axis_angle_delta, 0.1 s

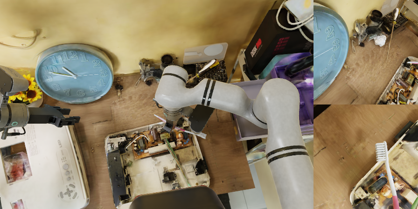R 340 -80 112, -2 -6 -100, -77 64 -2, 7. L 374 221 252, 16 -58 -80, -70 -64 32, 44. Camera 109 12 962, 34 -5 -94, -16 -99 0

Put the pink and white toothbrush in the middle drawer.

right position: 0.3 -4.0 4.0; rotation: -0.29 -0.13 -0.95 6.9; gripper: 0.0
left rotation: -0.36 0.38 -0.85 0.1; gripper: 4.4
